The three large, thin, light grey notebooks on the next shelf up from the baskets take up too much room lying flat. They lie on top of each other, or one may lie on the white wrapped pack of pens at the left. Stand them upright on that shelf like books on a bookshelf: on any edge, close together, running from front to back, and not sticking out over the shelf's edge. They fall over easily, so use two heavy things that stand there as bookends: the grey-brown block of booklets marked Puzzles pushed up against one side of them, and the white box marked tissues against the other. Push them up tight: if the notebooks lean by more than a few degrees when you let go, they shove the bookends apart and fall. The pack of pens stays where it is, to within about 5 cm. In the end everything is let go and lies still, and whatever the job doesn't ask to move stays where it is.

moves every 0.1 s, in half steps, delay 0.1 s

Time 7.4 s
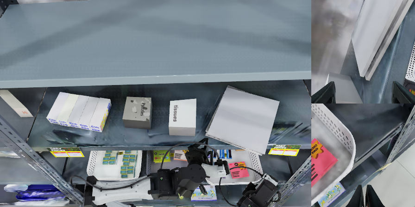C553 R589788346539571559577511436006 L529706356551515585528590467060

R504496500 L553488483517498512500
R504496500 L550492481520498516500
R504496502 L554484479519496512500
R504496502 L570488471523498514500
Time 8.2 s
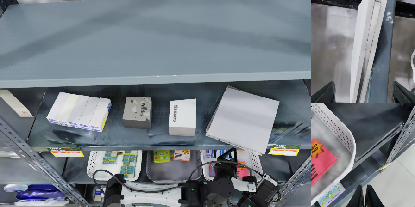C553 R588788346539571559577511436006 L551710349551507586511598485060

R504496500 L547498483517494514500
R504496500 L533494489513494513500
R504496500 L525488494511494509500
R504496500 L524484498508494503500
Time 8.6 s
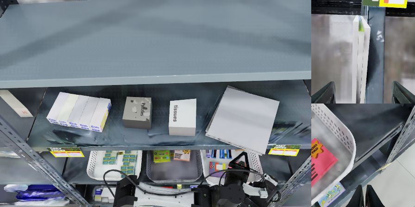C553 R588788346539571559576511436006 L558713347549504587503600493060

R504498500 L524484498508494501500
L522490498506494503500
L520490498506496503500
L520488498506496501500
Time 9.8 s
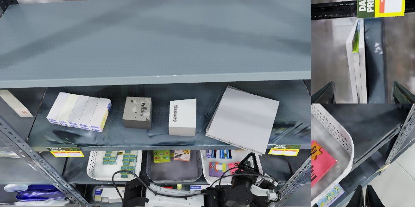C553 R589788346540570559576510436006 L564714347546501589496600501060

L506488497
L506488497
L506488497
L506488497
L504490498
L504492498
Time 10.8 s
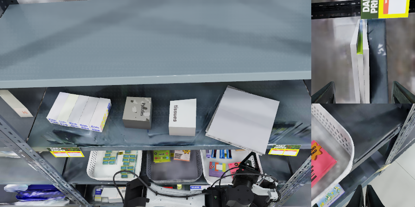C553 R589788346540570559576510436006 L564713347546501589497600500060

L502496498
hold
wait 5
L508500517500500500494
L518500536500500500494
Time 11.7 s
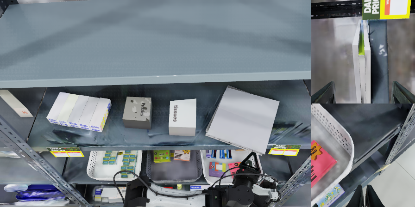C553 R589788346540570559576510436006 L565712347546501589498600500058

L527502550
L528502564
L526504558
L524502546
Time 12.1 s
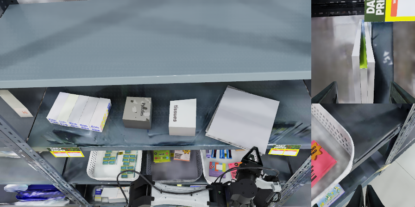C553 R589788346540570559576510436006 L568712353544500590499600500054

L517504529500504502483
L512504519500504502483
L505506514500504504492
L503502514
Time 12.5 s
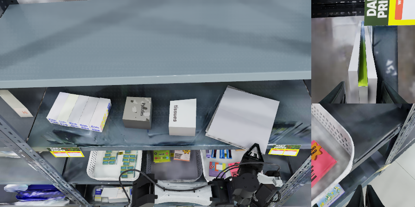C553 R589788346540570559576510436006 L570712356544500590499600500038

L503502514
L501502514
L501502514500502502462
L501502514500502502462
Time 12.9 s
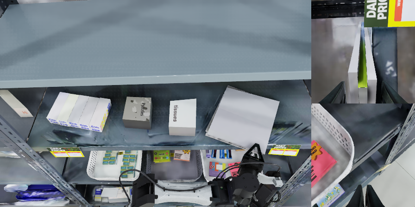C553 R589788346540570559576510436006 L570712356545500589499600500028

L501502514500502502483
L501502514500502504482
L501500514500502504481
L501500514
L493470513504502500490
L487442513506502497490
L479414514507502493490
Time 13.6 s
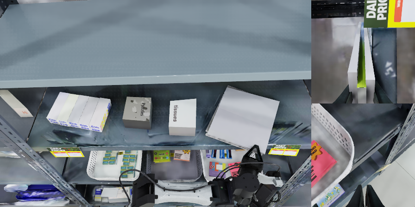C553 R589788346540570559576510436006 L570712356545500589500600500019

L477408514509502493490
R496480498502496502500 L473386511511502489490
R493460495504494504500 L465362507513502487490
R479420494510486503500 L458338506514504483490
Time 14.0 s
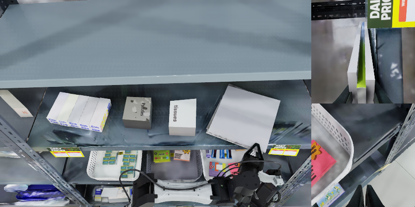C553 R589788345540571558575511435006 L571710357546500589498600501019

R482418506514482499500 L456354506512502483490
R473402513518474498500 L450352507512502483490
R451394517517464506500 L439344512512498483490
R460406522516468502500 L441354512512498481490
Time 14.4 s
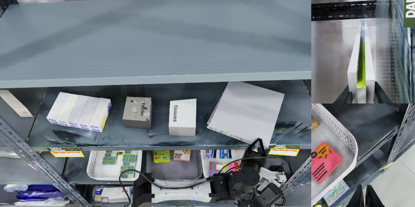C553 R586778342536571561576516437006 L570701357546497589500600503019

R474434527516472496500 L443370512510498481490
R462430522516470502500 L435366512510496483490
R450414521517466506500 L416372522506490479490
R464418524516470500500 L418374520506490475490
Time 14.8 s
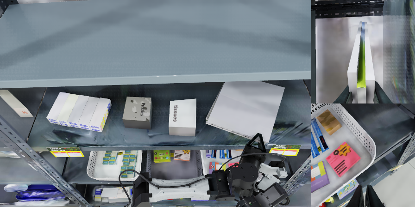C553 R581769344526569568582521447006 L569693357545495589502600505019

R462422528518466500500 L398388530503484474490
R472446519512476503500 L406392523504488476490
R470436521514474501500 L394388524501486472490
R475450516512480499500 L401390518503490474490
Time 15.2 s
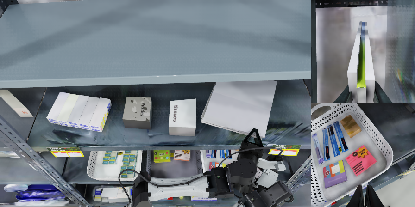C553 R576760346516565574587525458006 L565692361539495592503600504019

R483462514510486499500 L409388511503494474490
R471452517510478503500 L389384517503492468490
R473456515510480503500 L397388514503496470490
R481460514510484501500 L405394511503498474490
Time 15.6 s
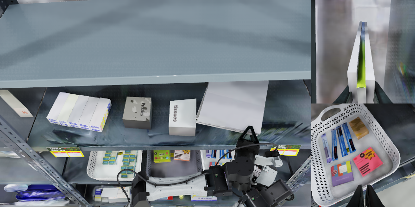C553 R574755347512564576589527464006 L561689363534494594508600503019

R469450515512476503500 L391396518501494470490
R462438518512472503500 L387404521499492470490
R454422523514464501500 L374404526499490464490
R463442516512472501500 L389410519501492470490
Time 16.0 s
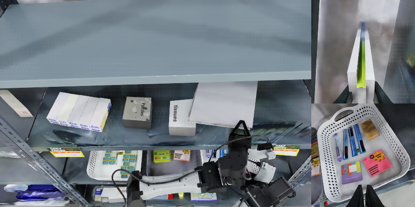C553 R570750348503562579592529473006 L554684365528494596516599502019

R461442514512472503500 L381410519501492468490
R459440514512470503500 L381414519501492468490
R449426515516462502500 L374414522500494462490
R441422514516458502500 L366414523500492458490
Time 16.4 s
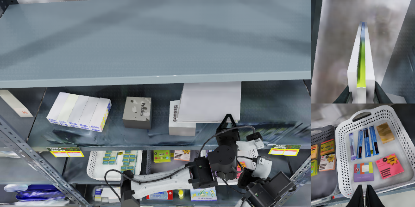C553 R564743350492559580594531486006 L543680369520493598528596501019

R449430513516462500500 L377418518500494460490
R443426510516460500500 L383420513500496456490
R438424506516456502500 L390424509499500450490
R450438505512466503500 L414430504502504458490
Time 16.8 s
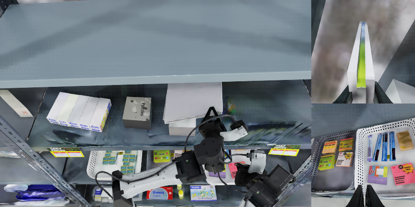C553 R556734351477555580595531506006 L530675374511494599542591501019

R452438505514464501500 L416426500503506449490
R446432501516460500500 L409424499503506443490
R440422504518454500500 L397420498502504438490
R438422502518452500500 L387414499503504429490
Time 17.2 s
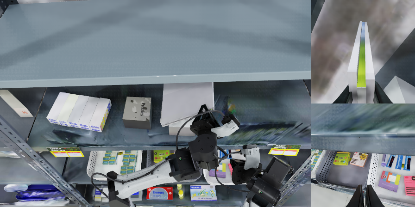C553 R549725351462552577592528527006 L524674376507495600556583500019

R442424508520452500500 L377412496503504423490
R447426513522454500500 L373414492504506421490
R448430525522454500500 L368418491504506419490
R451432535522454500500 L370426488504508421490
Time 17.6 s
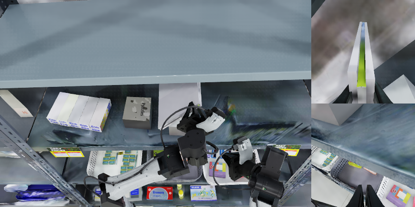C553 R540715353445546570583520552006 L513671377503496600576565500019

R457442550518460500500 L380438487505508427490
R460452564518464500500 L394448488507510429490
R466464562514470501500 L410460489506510441490
R470476563510476501500 L423474489505510449490
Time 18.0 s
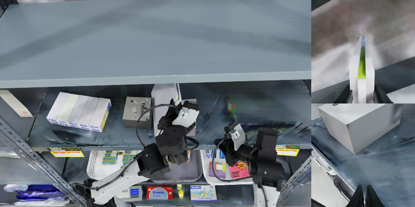C553 R534707363432540561570510571006 L498665377501495600593538501020

R472482569512480501500 L429484493504510453490
R473486575514482501500 L433490494504510455490
R482490548508488501500 L451494495503510466490
R484500546504490500500 L460508500501508470490
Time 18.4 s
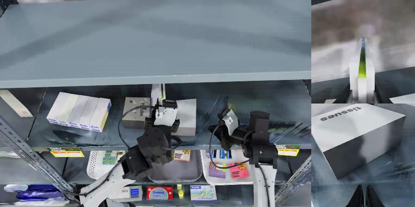C553 R530707376427537557563505578006 L488662376501493600598518500020

R484498546506490499500 L468518503500508474490
R485502552506490499500 L470524505498508474490
R490504545504492500500 L480526506496508478490
R491498531504494500500 L499536510493506489490
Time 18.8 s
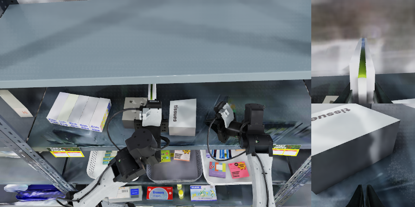C553 R529709384425537555560504580006 L480662376501493600600504499020

R492494519506494499500 L511544515492506497490
R491492515506494499500 L520548518492506501490
R493494513504496500500 L520548518492506503490
R493496513 L524550518490504505490
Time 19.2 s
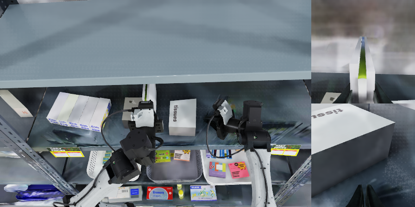C553 R528710387424536554559504580006 L477664376501493600600497499020

R493496515 L522550518489504507490
R493498515504496500500 L520548518489504507490
R495498515 L522548520491504507490
R495498511 L520540516492502505490
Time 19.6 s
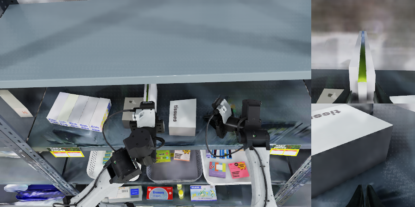C553 R528710389424535555559502581006 L478667377502496600600498498020

R495500507 L519538514492504505490
R495500507 L517534512494504505490
R496500504 L519534512495504507490
R496500504 L519534512495504507490
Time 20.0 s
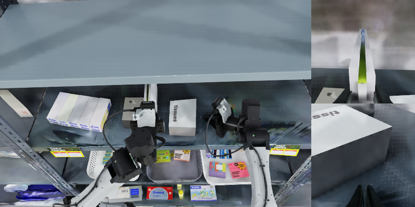C553 R528710389424535555559502581006 L478667378501497600600498498020

R496500504 L517532510495504507490
R496500504 L517530510495504507490
R496500504 L515528509494504505490
R496500504 L515528509494504505490
R496498504 L515528509494504505490
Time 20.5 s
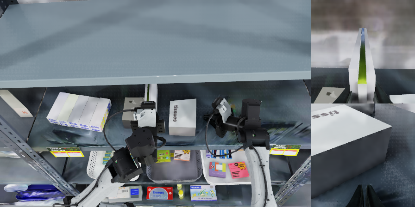C553 R528710390424535554559502581006 L478668378501497600600498498020

R496496502 L515528509494504505490
R496494498 L515528511494504505490
R496490496 L515526509494504505490
R496490496 L515522507496502504490
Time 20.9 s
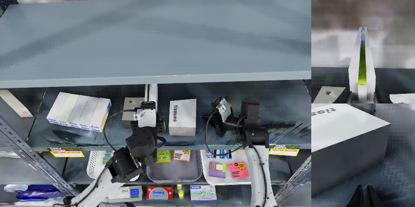C553 R528711390424536554559503581006 L478669378502498600600498498020

R498490498 L515522507496502504490
R498492498 L515522507497502506490
R498490498 L515522507497502506490
R498490498 L515522507497502506490
R498492498 L515522507497502506490
R498492498 L517522506497502506490
R498490498 L517522506497502506490
R498490498 L517522506497502506490
R498490498 L515522507497502506490
R498490498 L515522507497502506490
R498490498 L515522507497502506490
R480488498 L508510501499504506514
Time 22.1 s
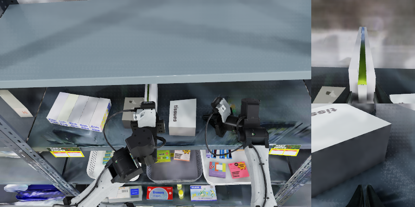C553 R527711390424536554558503581006 L478669378502497600600498498020

R462486498 L502498496501504506508
R450490499 L504498498501504506506
R450494501496506500500 L500496496501502506500
R452500503494508501500 L500496496501502506500
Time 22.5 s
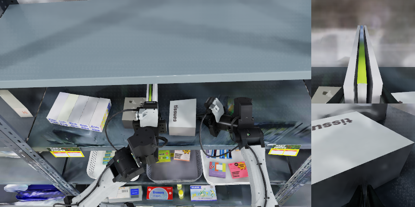C553 R520709390421534551554499584006 L480670379503498600600499497028

R450502503494508501500 L497492494
R452504507494508501500 L493490493
R453508511492508501500 L493490493
R458510518492510501500 L479490494500500504530
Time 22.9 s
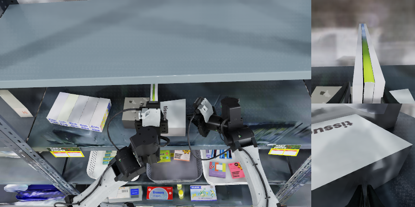C553 R510708389421535551554498584006 L481671379504499600600501496028

R460510522492510501500 L465488493500500504530
R462508520494506503500 L459484492502500500514
R463506516494504503500 L461476490506502495500
R471506511494502503500 L467474487506502495500
